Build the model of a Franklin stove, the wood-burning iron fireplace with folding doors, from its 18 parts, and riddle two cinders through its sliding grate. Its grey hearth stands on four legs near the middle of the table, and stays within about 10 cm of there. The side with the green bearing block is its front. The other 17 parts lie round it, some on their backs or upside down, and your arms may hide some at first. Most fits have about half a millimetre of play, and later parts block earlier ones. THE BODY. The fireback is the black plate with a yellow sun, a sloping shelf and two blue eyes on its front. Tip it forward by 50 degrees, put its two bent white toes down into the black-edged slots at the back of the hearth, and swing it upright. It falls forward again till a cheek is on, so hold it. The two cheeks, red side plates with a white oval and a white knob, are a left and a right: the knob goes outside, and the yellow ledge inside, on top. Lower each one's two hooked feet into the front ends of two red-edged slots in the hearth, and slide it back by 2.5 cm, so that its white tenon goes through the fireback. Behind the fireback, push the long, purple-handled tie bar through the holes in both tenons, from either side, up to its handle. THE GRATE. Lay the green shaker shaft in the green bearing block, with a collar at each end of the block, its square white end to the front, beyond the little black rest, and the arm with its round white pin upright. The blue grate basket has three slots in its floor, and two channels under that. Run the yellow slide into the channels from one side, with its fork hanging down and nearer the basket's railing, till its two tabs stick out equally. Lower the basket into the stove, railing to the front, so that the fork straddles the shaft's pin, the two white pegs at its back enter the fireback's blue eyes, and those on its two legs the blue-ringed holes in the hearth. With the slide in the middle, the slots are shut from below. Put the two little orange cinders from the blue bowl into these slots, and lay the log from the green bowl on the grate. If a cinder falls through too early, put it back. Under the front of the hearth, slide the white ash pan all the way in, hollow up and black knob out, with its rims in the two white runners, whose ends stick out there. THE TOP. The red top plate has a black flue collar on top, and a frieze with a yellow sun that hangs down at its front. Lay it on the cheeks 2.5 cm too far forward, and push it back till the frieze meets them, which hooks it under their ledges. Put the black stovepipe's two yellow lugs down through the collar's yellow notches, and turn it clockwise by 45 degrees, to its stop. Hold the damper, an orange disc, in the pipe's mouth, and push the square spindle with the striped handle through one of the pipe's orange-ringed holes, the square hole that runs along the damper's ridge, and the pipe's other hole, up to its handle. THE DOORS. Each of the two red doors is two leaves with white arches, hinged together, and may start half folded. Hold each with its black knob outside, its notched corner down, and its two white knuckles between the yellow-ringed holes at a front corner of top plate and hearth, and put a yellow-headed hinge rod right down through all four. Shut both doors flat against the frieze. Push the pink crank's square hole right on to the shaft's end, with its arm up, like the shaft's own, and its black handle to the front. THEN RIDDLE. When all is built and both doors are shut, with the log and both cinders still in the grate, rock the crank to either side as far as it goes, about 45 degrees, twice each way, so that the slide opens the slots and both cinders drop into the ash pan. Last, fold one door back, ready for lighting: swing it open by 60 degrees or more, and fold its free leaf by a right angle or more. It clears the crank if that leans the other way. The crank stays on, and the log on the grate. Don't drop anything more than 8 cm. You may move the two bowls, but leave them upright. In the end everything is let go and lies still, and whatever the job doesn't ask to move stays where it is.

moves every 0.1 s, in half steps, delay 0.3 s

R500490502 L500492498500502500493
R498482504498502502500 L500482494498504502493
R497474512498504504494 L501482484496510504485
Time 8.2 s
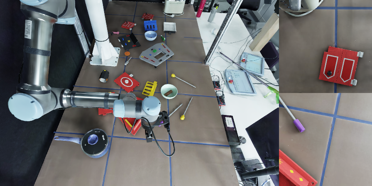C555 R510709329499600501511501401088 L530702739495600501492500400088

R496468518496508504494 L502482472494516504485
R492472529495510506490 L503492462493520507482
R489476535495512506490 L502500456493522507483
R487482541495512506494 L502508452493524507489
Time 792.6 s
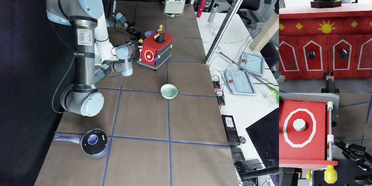C555 R497682500532539586406500535039 L505722553569548445436505423017

L506504496
L506504498
L506504498
L506504498
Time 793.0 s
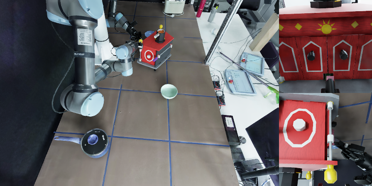C555 R497682500532539586406500535039 L506722552569548445436505423017

L504504498
L504504498
L502504500
hold
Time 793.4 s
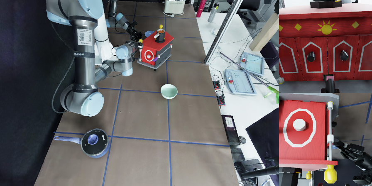C555 R497682500532539586406500535039 L507722552569548445436505423017

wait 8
L500500500498498498490
L500502500496496496490
L500502500496496496490
hold
L498500498
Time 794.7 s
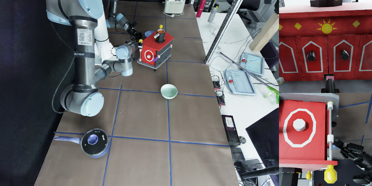C555 R497682500532539586406500535039 L507723552569548446436505423017

L500500496
L502500496
L503500494
L505500494
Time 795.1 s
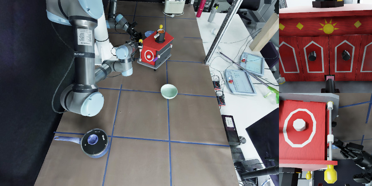C555 R497682500532539586406500535039 L507723552570546446437505422017

L505498494
L508498495
L508498495
L508500495
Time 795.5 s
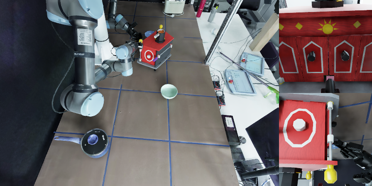C555 R497682500532539586406500535039 L507723551571546446438504422017

L508500495
L508500495
L510500495
L510500495
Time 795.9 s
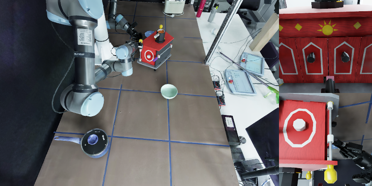C555 R497682500532539586406500535039 L508723550571546446437504422017

L510500495
L508500495
L508500495
L506500498
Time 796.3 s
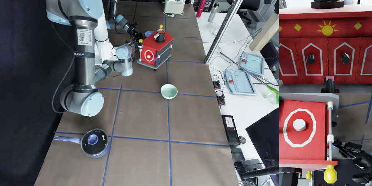C555 R497682500532539586406500535039 L509723550571546446437504422017

L506500498
L504500500
hold
hold
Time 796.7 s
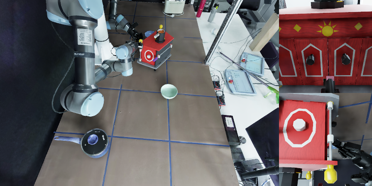C555 R497682500532539586406500535039 L509723549570546446437504422017

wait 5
L502498498
L502498498
L504498496
L506500496
L507500493
L507500491
L507502493
L505502494
L506502496
L506502496
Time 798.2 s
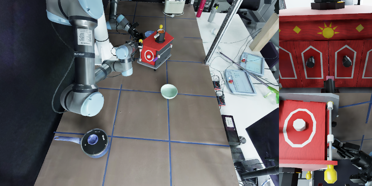C555 R497682500532539586406500535039 L511723548570546446437504422017

L506502496
L508502495
L508502495
L508502495
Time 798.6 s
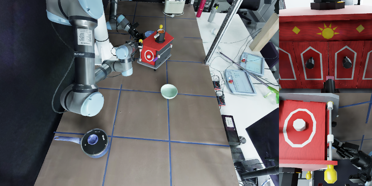C555 R497682500532539586406500535039 L511723548570546446437504422017

L505502494
L505504494
L505504494
L505504494
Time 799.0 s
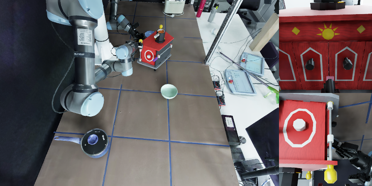C555 R497682500532539586406500535039 L512722547570546446437504422017

L506502496
L506502496
L504502498
hold
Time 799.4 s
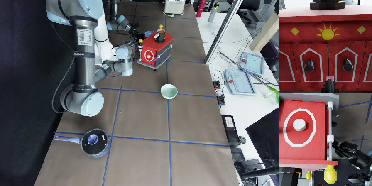C555 R497682500532539586406500535039 L513723547570546446437504422017

hold
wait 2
L500502500500502502514
hold
hold
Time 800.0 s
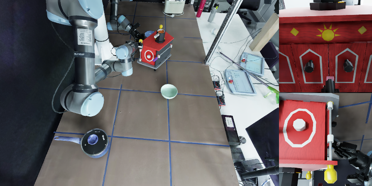C555 R497682500532539586406500535039 L513723546570546446437504422017

hold
hold
L500498500500500500490
L500498500500500500490
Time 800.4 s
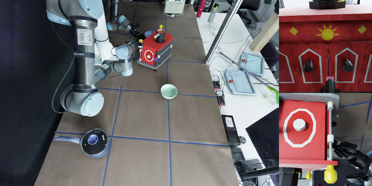C555 R497682500532539586406500535039 L513723546570547446437504423026

L500498500500498500490
hold
hold
hold
